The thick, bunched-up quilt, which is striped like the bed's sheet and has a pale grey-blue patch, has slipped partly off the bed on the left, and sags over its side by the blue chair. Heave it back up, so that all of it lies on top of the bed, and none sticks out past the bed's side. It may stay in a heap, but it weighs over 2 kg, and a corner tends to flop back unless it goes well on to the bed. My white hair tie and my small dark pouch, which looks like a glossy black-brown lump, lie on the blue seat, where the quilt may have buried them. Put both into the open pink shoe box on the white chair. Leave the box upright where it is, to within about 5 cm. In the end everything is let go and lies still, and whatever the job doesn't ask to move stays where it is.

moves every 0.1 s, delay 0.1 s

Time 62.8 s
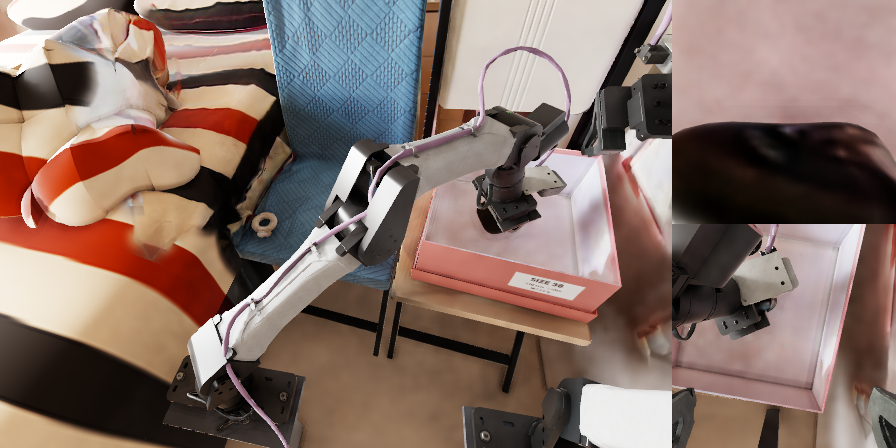C549 R583567328508589545598500482090 L577630361531593520521513403074

L510501502502499497500
L510500503502499496500
L511502503502500497500
L511503503502500497500
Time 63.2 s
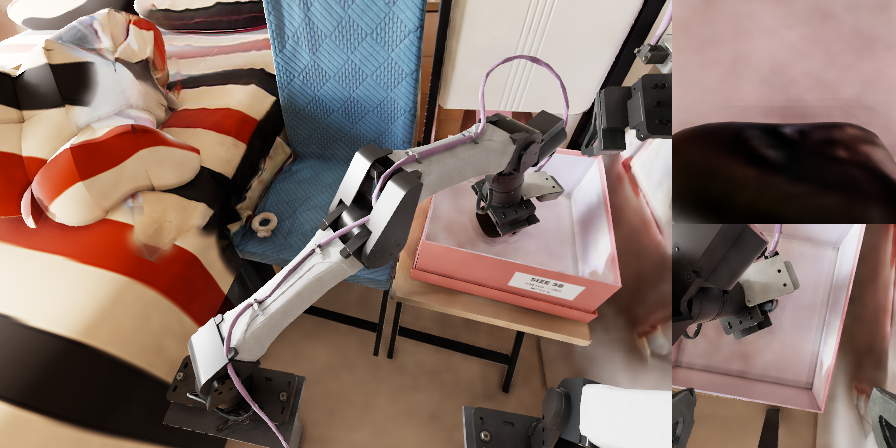C549 R583567328508589545598500482090 L577633361530593519522513403074

L511504502502500497500
L508501501502500497500
L508501501502500497500
L508501501502500497500
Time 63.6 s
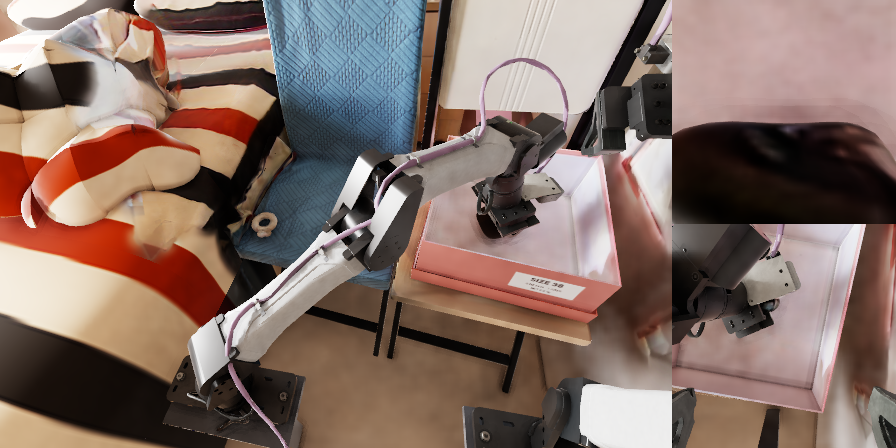C549 R583567328508589545598500482090 L577634361530593519522513403074

L508500501502500497500
L508500501502500497500
L508500501502500497500
L508500501502500497500
L507500501
L506499501
L504499501
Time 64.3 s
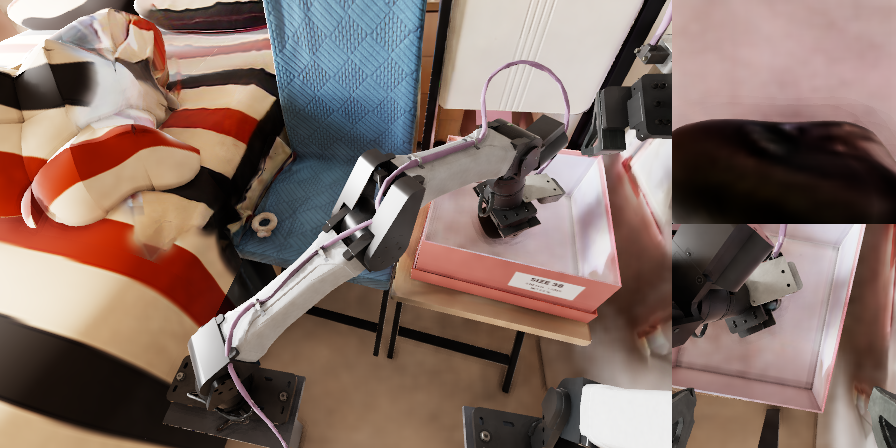C549 R583567328508589545598500482090 L578634362531593521522514404075

L503498500
L502498500
hold
hold
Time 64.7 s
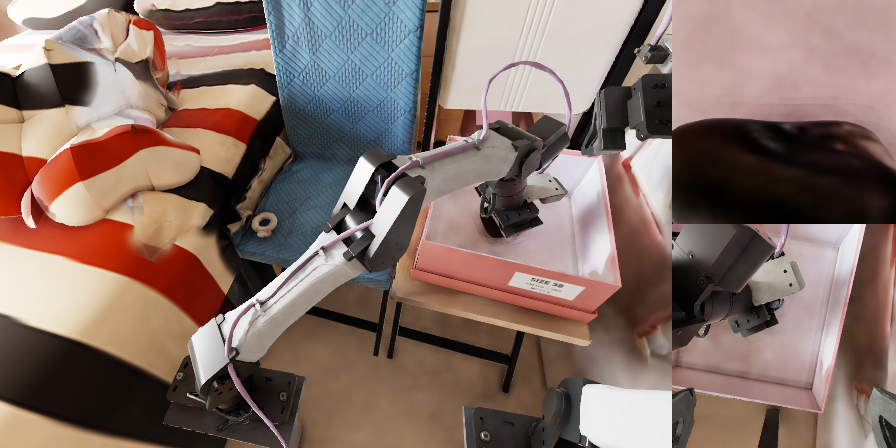C549 R583567328508589545598500482090 L579634362533592522522515404075

hold
hold
L499499500499500501515
L499499500499500501515
L499499500499500501509
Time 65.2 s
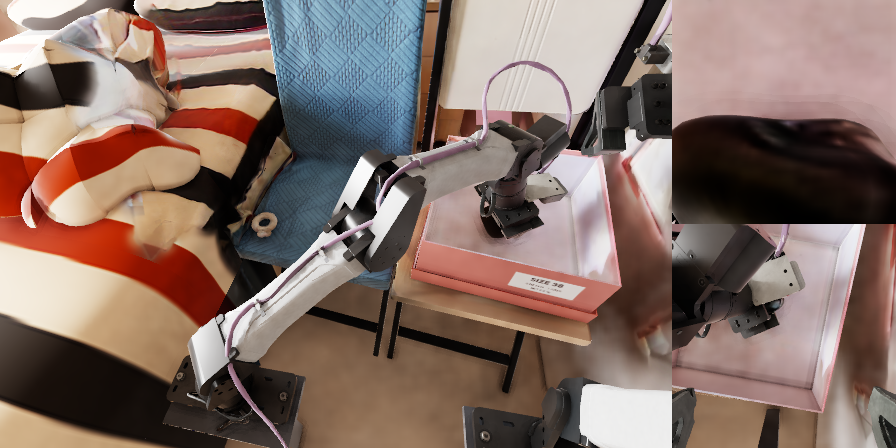C549 R583567328508589545598500482090 L580633362534592522522515404088

L496503498
L495505498
L497504498
L495480501501500498500
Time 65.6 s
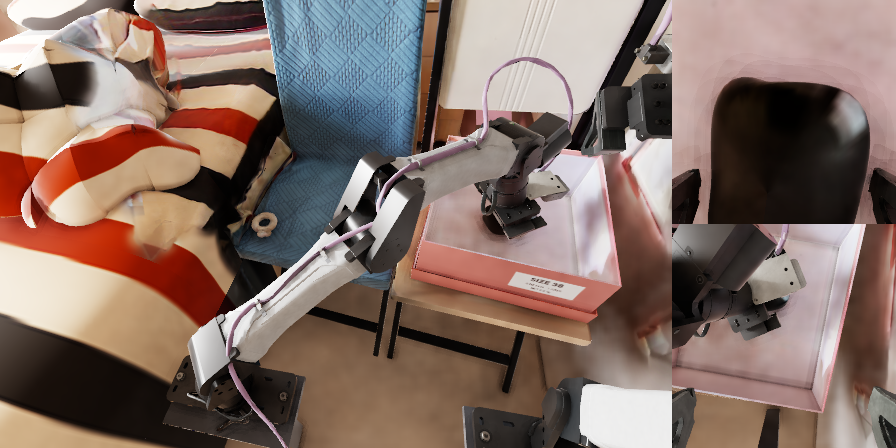C549 R583567328508589545598500482090 L580633362533592522522515404088

L493456502503500494500
L492431504506500490500
L501423507508500487500
L508430512509500486500
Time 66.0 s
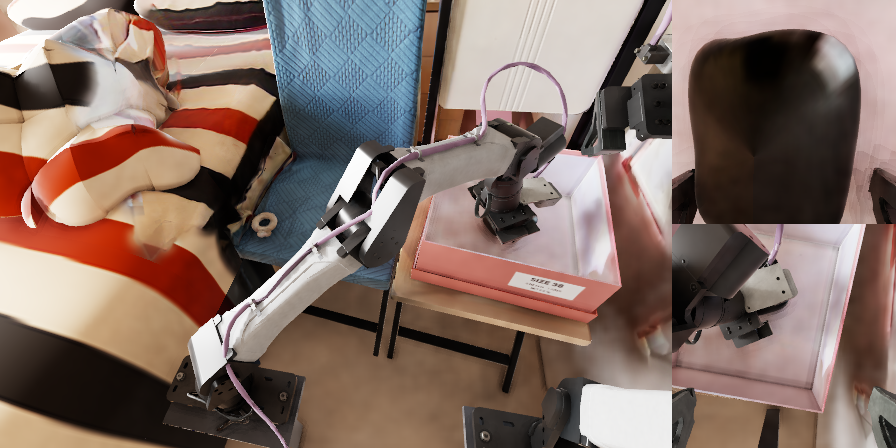C549 R583567328508589545598500482090 L576628359531593520522514403088

L504430513509500486500
L496430511508500488500
L492416510509500487500
L494422510509500488500
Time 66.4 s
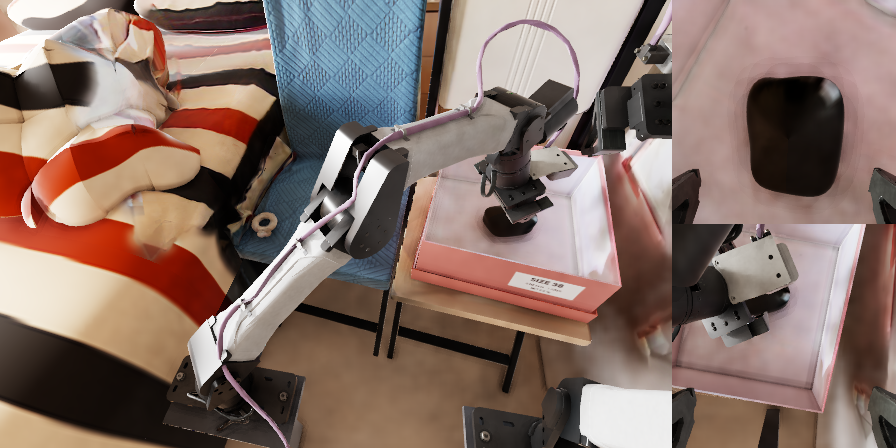C549 R583567328508589545598500482090 L576614361540588525524516404088

L481424508507501491500
L467429508505502495500
L454445507502503501500
L447457507501504505500
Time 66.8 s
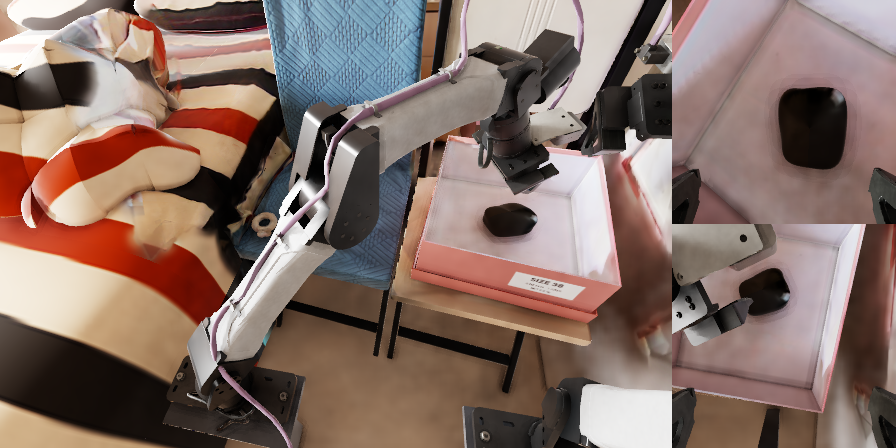C549 R583567328508589545598500482090 L570597364544585528524518405088

L446471503499505508500
L459483498498505507500
L460488496497506508500
L457487496497506508500
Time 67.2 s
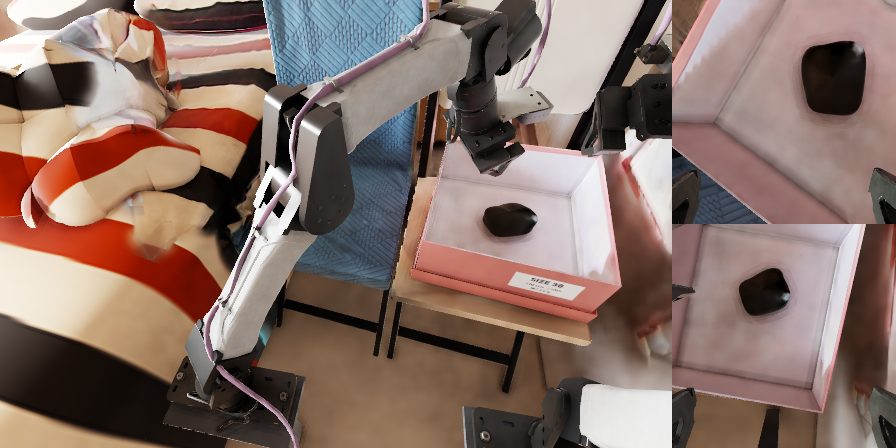C549 R583567328508589545598500482090 L558593366538589525522517404088

L450483497497506509500
L458480498499505506500
L457480498499505506500
L456483496499506507500
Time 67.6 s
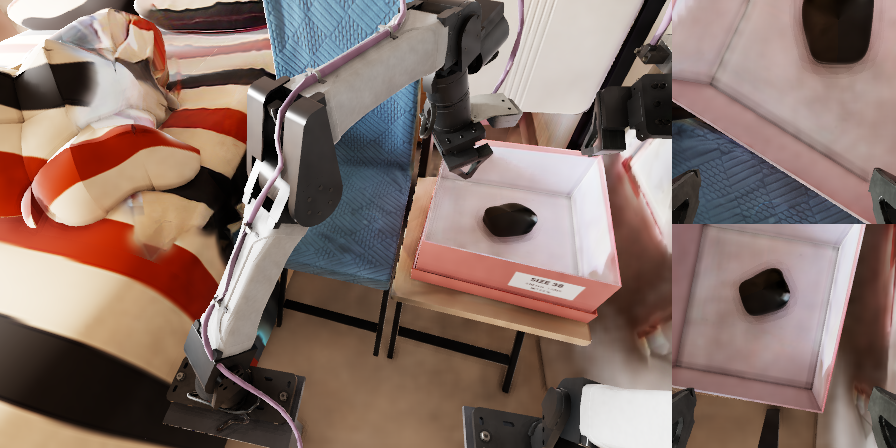C549 R583567328508589545598500482090 L545594367529594519517514402088

L450486496497506509500
L459486497499505507500
L458488497499505506500
L456491496499505506500
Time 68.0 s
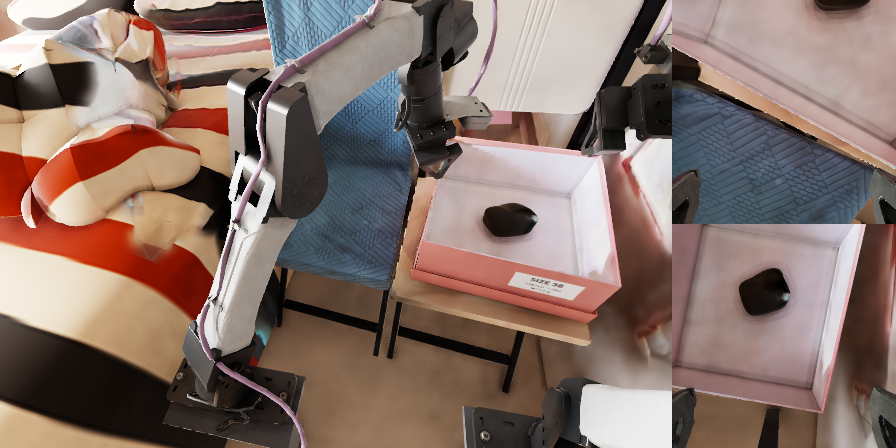C549 R583567328508589545598500482090 L535594368521597514513511401088

L451493497499506506500
L460490500501505504500
L461493500502505503500
L462497499502506502500
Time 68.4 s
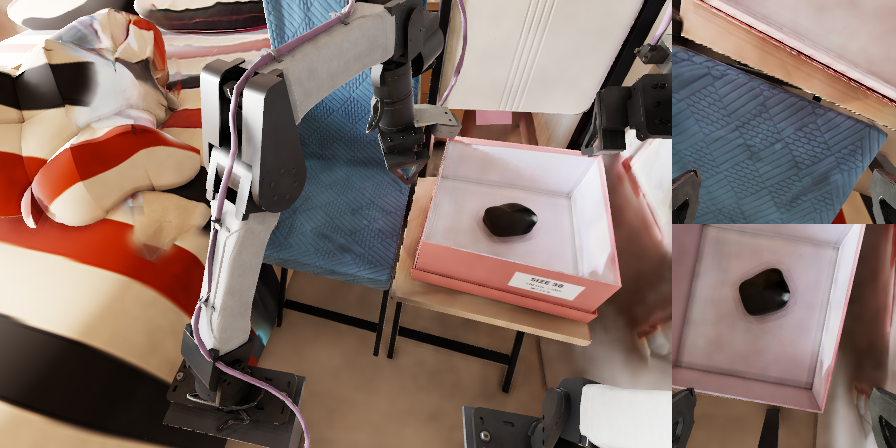C549 R583567328508589545598500482090 L521597368514599508509507401088

L457501500503506503500
L466496504504504501500
L468496506505504500500
L467499506505505501500
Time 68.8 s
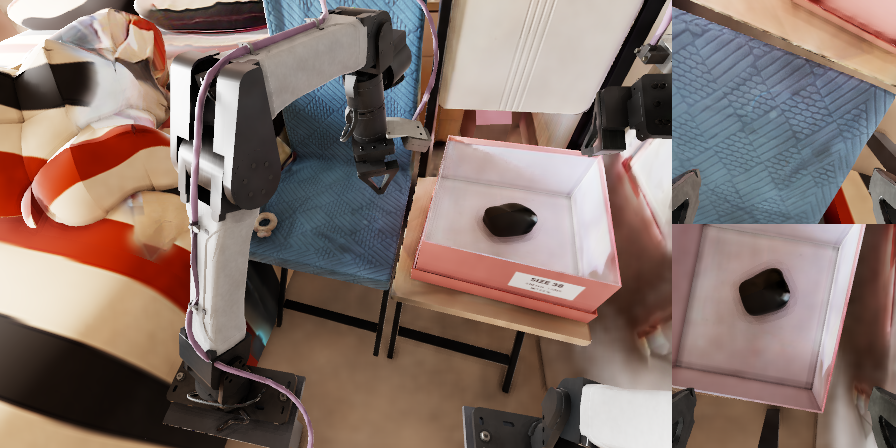C549 R583567328508589545598500482090 L510601368510599505507504400088

L460504504504506502500
L467500504505505501500
L467501505505505502500
L466501505505506502500
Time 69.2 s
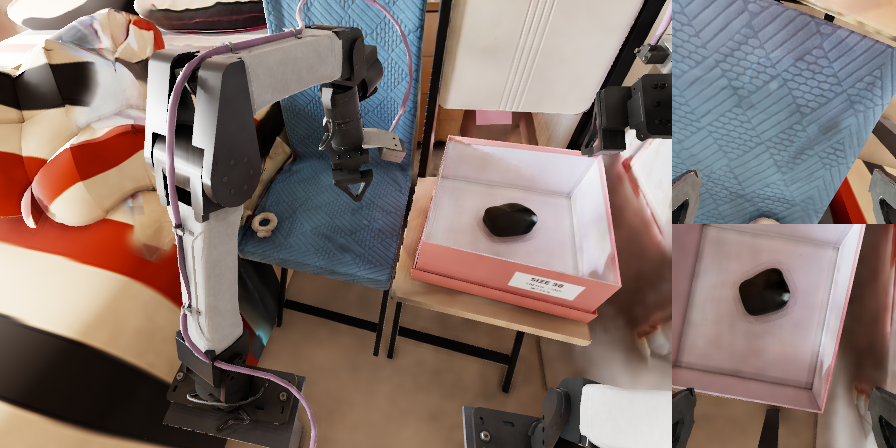C549 R583567328508589545598500482090 L499607368507600503504502400088

L459505505505506503500
L466501504505505502500
L466502504505505503500
L466502504505506503500
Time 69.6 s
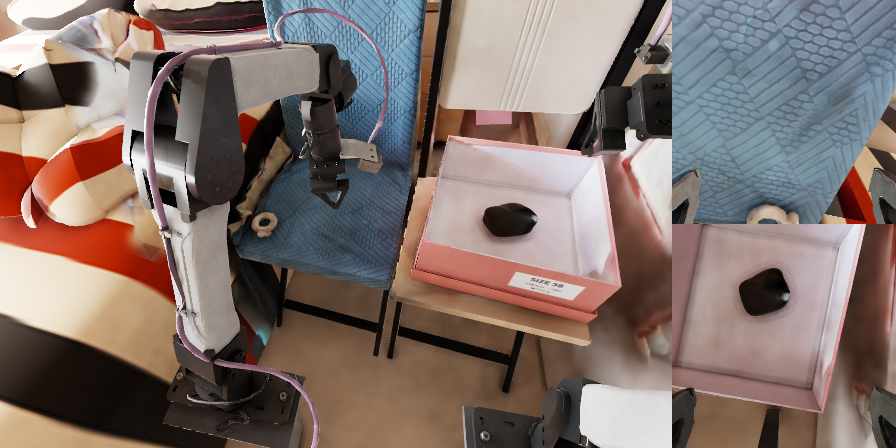C549 R583567328508589545598500482090 L489612370505600502501502400088

L459506503504506504500
L465503503504505503500
L465503503504505503500
L465504503504506503500
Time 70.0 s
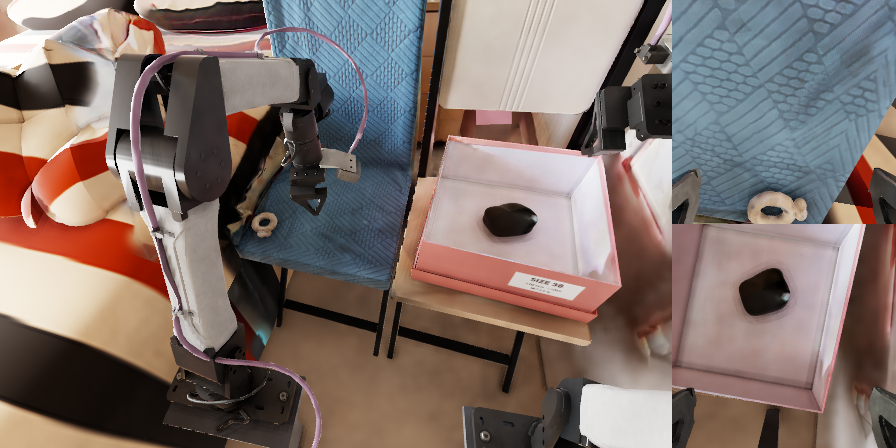C549 R583567328508589545598500482090 L478617370502600501498501400088

L459507503503506504500
L465503502503505504500
L466504502503505504500
L465507502503506505500
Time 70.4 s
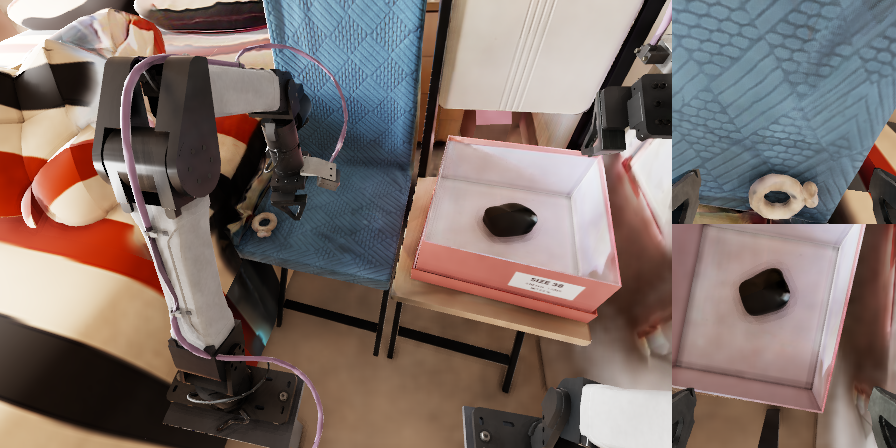C549 R583567328508589545598500482090 L468621372499600501496501400088

L460510501502506505500
L465507501501505505500
L470507501501505504500
L475508499501505504500
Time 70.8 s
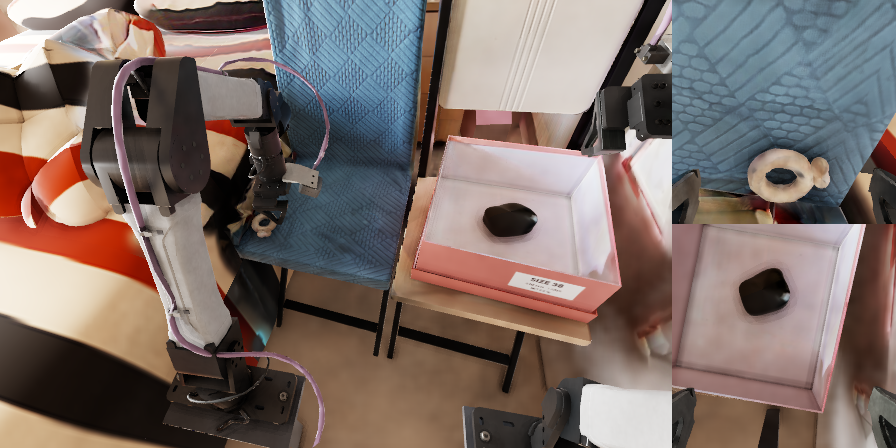C549 R583567328508589545598500482090 L458624374496600502494502400088

L476510497499505504500
L477510496499504504500
L481508497499504503500
L484508495498503503500
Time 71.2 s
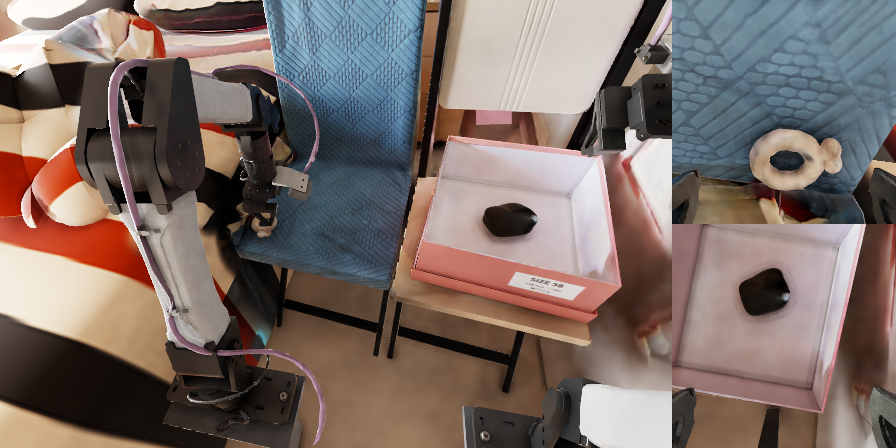C549 R583567328508589545598500482090 L452626374494600503492502400088

L486507495498503503500
L486507494498502503500
L486507494498502503500
L486507493498502503500
